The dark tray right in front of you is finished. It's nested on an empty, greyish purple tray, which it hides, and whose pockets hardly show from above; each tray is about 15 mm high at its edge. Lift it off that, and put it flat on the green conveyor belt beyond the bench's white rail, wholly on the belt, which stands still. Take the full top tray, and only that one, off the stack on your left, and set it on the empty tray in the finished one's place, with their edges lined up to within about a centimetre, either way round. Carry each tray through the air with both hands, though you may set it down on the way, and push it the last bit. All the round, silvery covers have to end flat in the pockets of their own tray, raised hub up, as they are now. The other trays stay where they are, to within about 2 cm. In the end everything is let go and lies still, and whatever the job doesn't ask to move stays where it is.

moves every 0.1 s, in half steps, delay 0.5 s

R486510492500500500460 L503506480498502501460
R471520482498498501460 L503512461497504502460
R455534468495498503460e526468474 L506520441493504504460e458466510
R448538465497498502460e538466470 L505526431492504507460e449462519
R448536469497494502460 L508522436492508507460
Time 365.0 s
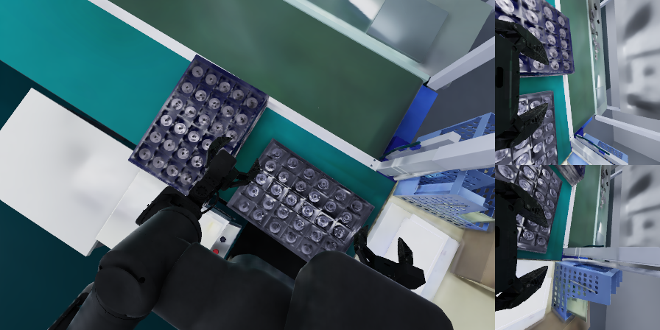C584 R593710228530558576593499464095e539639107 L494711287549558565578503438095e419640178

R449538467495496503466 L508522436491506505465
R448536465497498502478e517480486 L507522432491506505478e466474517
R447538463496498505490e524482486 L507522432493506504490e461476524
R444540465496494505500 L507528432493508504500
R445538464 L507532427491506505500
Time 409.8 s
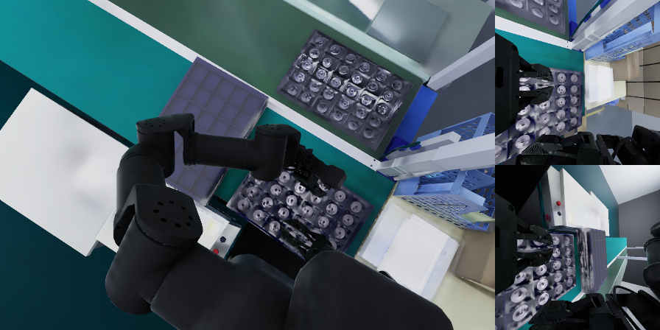C584 R521730226434557550561501579014e605645135 L558729252554576464444500417014e442656271

done
